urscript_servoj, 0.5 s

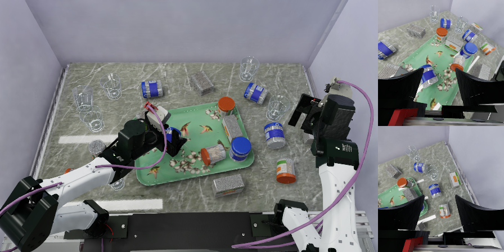R joints -11 49 58 -39 6 7, 265 -372 265, 83 -27 -49, -34 -94 -6, 86. L joints -40 67 30 23 8 -7, 274 49 163, 65 -71 -26, -70 -70 15, 86. Camera -180 23 962, 51 -2 -86, -2 -100 2
servoj([-0.1995, 0.8521, 1.0189, -0.6815, 0.1117, 0.1288]) # right
rq_move(0) # right
servoj([-0.6928, 1.1756, 0.5232, 0.4006, 0.1430, -0.1241]) # left
rq_move(0) # left

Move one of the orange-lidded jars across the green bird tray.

servoj([-0.8328, 1.4788, 0.5488, 0.7499, 0.2748, 0.0009]) # left
